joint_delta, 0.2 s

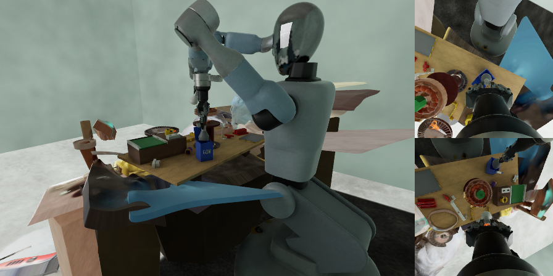R joints -102 -69 87 66 32 37 -72, 605 -67 916, 28 20 -94, 24 93 27, 22. L joints -89 -61 101 -104 -41 -13 75, 391 112 783, 0 0 -100, -42 91 0, 22. Camera -327 901 1052, 63 -72 -29, -75 -66 -1

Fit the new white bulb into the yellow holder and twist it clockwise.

R500500500500500500500478 L492489522495497493478478
